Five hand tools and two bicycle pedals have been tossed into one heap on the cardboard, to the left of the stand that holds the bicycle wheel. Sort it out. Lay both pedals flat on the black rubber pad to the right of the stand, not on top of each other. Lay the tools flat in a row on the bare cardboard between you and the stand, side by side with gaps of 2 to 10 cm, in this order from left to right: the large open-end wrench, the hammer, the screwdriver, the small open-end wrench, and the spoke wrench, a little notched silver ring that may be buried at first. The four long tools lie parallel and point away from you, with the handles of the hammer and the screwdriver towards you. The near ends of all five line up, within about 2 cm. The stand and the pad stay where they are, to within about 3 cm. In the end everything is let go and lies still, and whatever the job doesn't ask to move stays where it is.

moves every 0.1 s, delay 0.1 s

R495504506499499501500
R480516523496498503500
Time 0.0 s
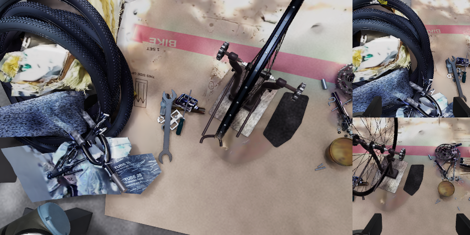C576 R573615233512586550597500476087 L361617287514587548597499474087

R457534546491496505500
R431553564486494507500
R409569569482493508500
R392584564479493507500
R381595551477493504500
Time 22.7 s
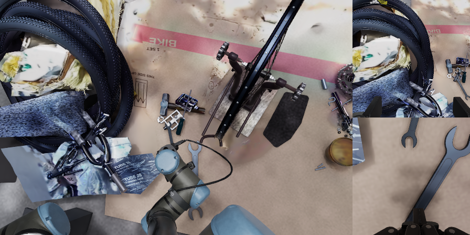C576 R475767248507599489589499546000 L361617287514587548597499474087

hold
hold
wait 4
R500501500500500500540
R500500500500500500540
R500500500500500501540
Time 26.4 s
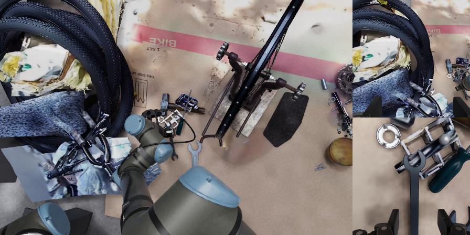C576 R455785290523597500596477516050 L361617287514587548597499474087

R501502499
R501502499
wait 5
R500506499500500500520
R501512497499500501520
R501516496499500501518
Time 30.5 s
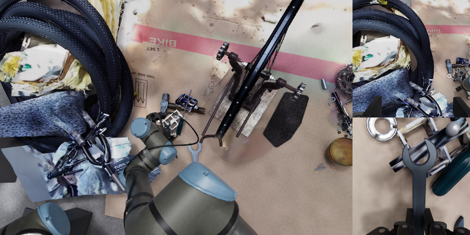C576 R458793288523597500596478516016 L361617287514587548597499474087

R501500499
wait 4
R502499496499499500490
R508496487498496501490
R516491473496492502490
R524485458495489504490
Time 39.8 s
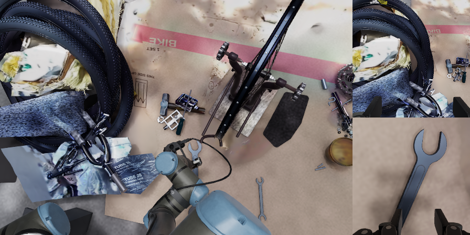C576 R483777258522597500592479534043 L361617287514587548597499474087

R481510578517527492500
R483507576518527493500
R485504572518525494500
R488502566517524495500
R490500560516522496500
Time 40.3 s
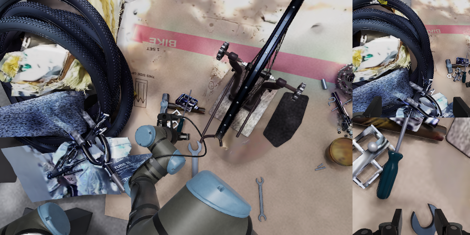C576 R474780293536592515593466486043 L361617287514587548597499474087

R492499552515519497500
R495499542513515497500
R497499530510511498500
R499500518506507499500
R500501507502503500500
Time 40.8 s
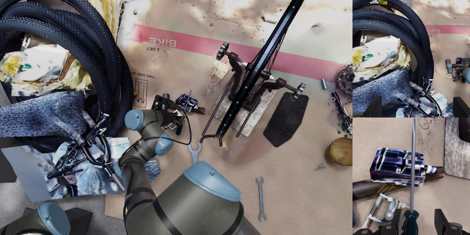C576 R470779314544586524584469456043 L361617287514587548597499474087

R501502502
hold
R501502500
R501502499
R501502499
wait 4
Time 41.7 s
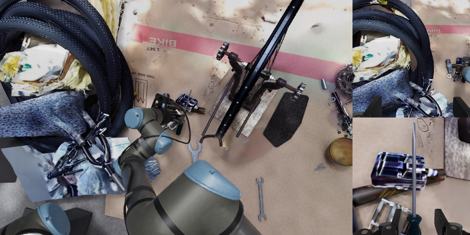C576 R470779315545586524583469454043 L361617287514587548597499474087

hold
R501506500
R501512501
R501516501
R500510501
R502509502
R505510504
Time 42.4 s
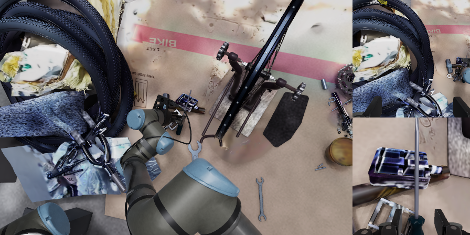C576 R471784315545586523583469454043 L361617287514587548597499474087

R507513505
R506512504
R505510504
R504508503
R503506503
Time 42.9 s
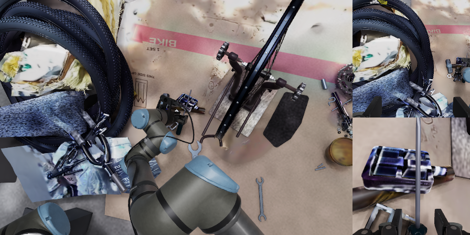C576 R474789316545586523583469454043 L361617287514587548597499474087

R502504502
R501502502500500500460
R500500501500500500460
R500500501500500500460
R500500500500500500476
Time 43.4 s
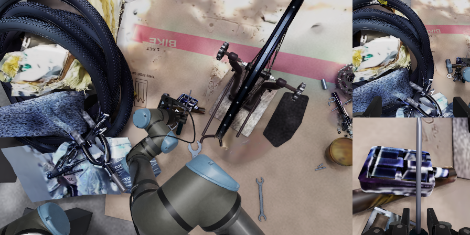C576 R474790317545586523583469454016 L361617287514587548597499474087

R500500500500500500492
R500500500500500500495
R500500500500500500495
R500500500500500500495
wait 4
R500495500
R500491500
R500485500
R499482502
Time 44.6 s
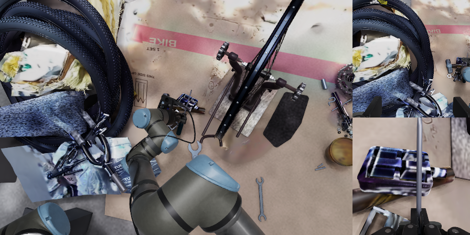C576 R475789317545586523583469454006 L361617287514587548597499474087

R499481501
R499481501
R499484501
R499490501
R499496501
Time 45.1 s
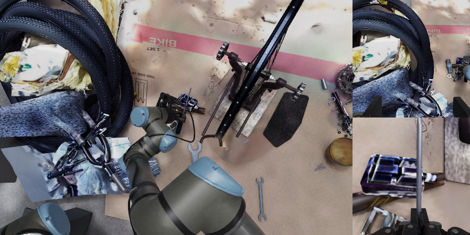C576 R475782317545586523583469454006 L361617287514587548597499474087

R499498501
R499497501
R499498501
R499498501
R499498501
R499498501
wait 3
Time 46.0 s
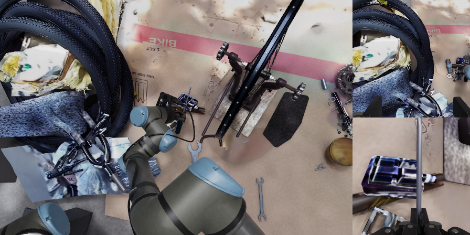C576 R474782317545586523583469454006 L361617287514587548597499474087

R499500496
R498499486497496501495
R497498470493491503495
R496497455489485505495
R496495441487481507495
R497492430486477508495
R500488421486474510495
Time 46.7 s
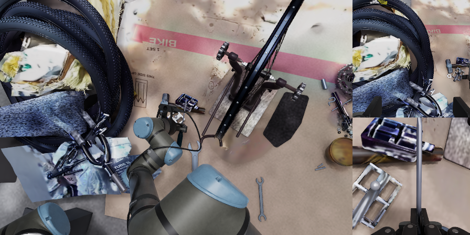C576 R473780299535592518592470476006 L361617287514587548597499474087

R503484415486472511495
R507481411486472511495
R510479411487472511495
R513478416489473511495
R514478424491476511495
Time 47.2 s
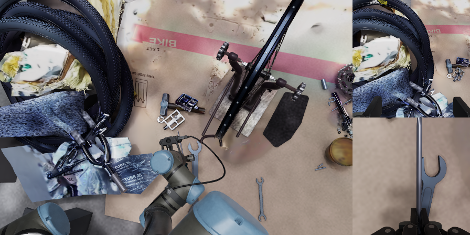C576 R476772259513599507596486523006 L361617287514587548597499474087

R514480435493480509495
R511484450495484507495
R507490469497490504495
R503495487499496502495
R501499496
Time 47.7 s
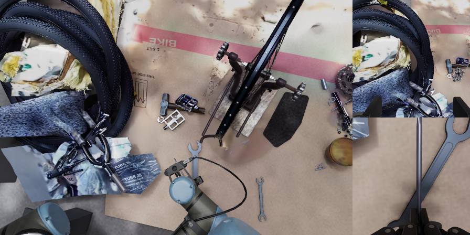C576 R481765236500600500587500549006 L361617287514587548597499474087

hold
hold
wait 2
R508505501500501500495
R527517504500506500495
R555533505499512500495
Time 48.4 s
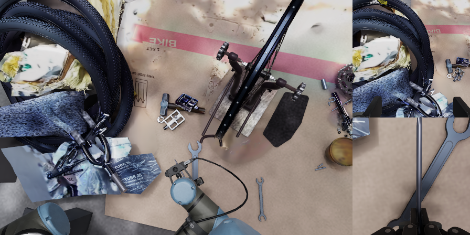C576 R483766236499600500588501548006 L361617287514587548597499474087

R580545501499518499495
R597550492499521499495
R602549480500523500495
R598544469500523500495
R584535463500521500495
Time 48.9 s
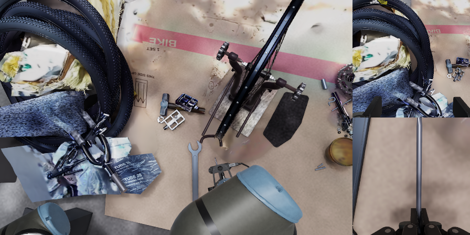C576 R521785233499600500598501520006 L361617287514587548597499474087

R565525464499517500495
R541515474499511500495
R518507487500505500495
R504502496
hold
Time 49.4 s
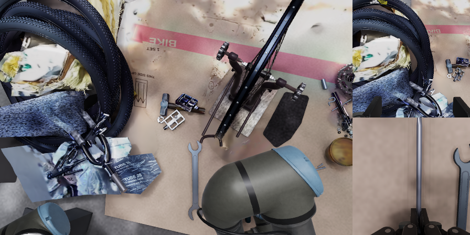C576 R543794222499600500600501500006 L361617287514587548597499474087

hold
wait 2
R501506498
R501512498
R501512499
R500509500
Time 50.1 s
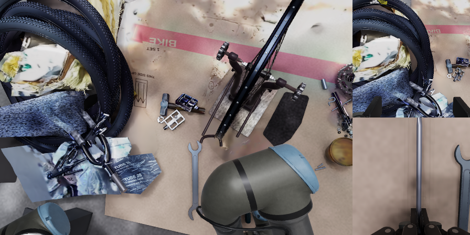C576 R543796221499600500600501500006 L361617287514587548597499474087

R500507501
R500507500
R500506501
R500503500500500500522
R500502501500500500522
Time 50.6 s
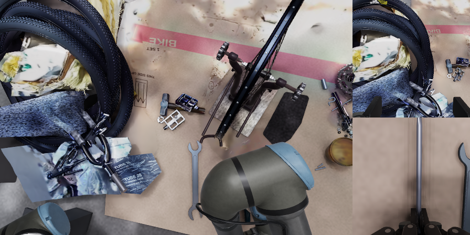C576 R543799221499600500600501500006 L361617287514587548597499474087

R500500500500500500522
R500500500500500500509
hold
hold
hold
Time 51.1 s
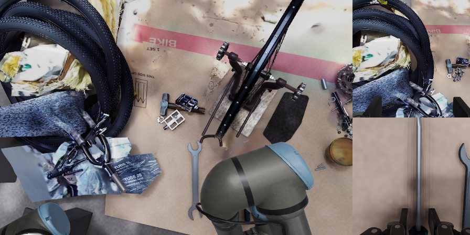C576 R543799221499600500600501500028 L361617287514587548597499474087

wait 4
R500498500
R500496500
R500490501
R500486501
R500483501
R500483501
R500483501
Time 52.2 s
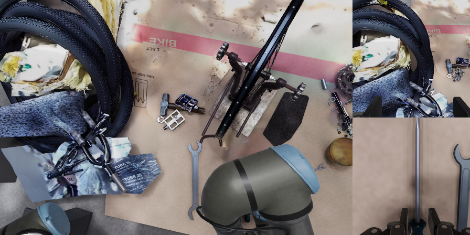C576 R544794221499600500600501500028 L361617287514587548597499474087

R500487501
R500493501
R499498501
hold
hold
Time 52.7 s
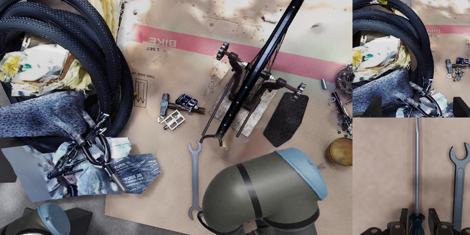C576 R543791221499600500600501500028 L361617287514587548597499474087

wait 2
R497497503500499500500
R487488511500497499500
R473476521500494498500
R458464529501492497500
R446453530502490497500
R437444527503489497500
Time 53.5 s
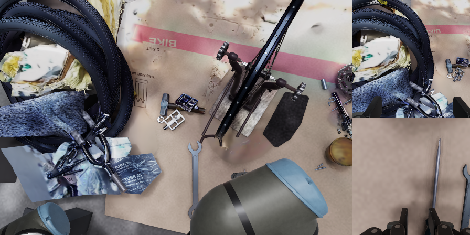C576 R533781228502600500600498507028 L361617287514587548597499474087

R434438519503488497500
R436437510503489497500
R441440501503489497500
R451446496503491498500
R463458493503492498500
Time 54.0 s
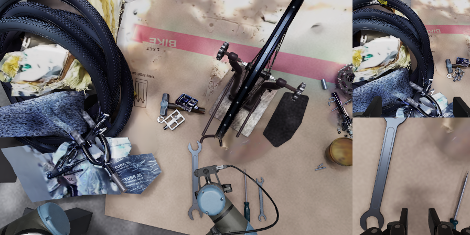C576 R505754234507600506597492525028 L361617287514587548597499474087

R478473495502495499500
R490488497
R498497500
hold
hold
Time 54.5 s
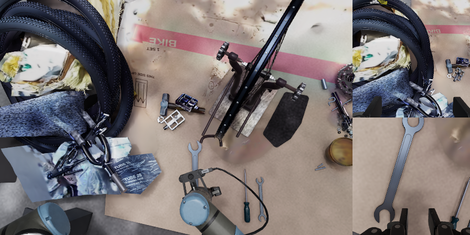C576 R497745232507599508595490530028 L361617287514587548597499474087

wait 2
R497501503500502500500
R488504513500506500500
R476509528501513500500
R464514543502519501500
R457520555503524501500
R451526564503528501500
